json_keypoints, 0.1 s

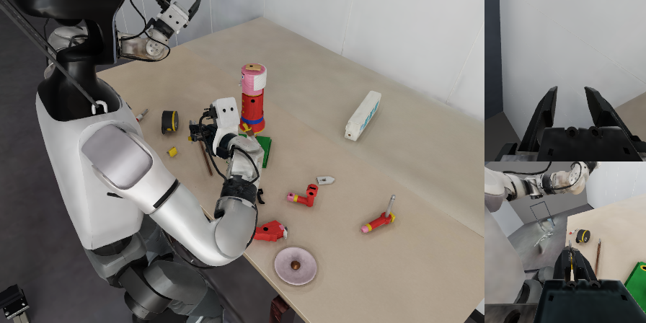R 196 36 130, -20 97 -16, 95 15 -29, 3. L 359 317 310, 81 19 56, 58 -42 -70, 42. Camera -66 -547 624, 40 61 -69, 83 -56 0
{"right": {"points": [220.1, -79.5, 149.9, 185.6, 34.8, 133.7, 207.4, 38.2, 127.1]}, "left": {"points": [262.4, 294.1, 243.5, 377.5, 304.1, 288.6, 341.3, 330.1, 332.2]}}

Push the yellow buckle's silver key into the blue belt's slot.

{"right": {"points": [216.4, -82.2, 149.4, 192.2, 35.7, 144.9, 210.9, 37.6, 138.0]}, "left": {"points": [245.3, 291.5, 215.5, 360.2, 301.5, 260.8, 324.5, 330.4, 302.5]}}
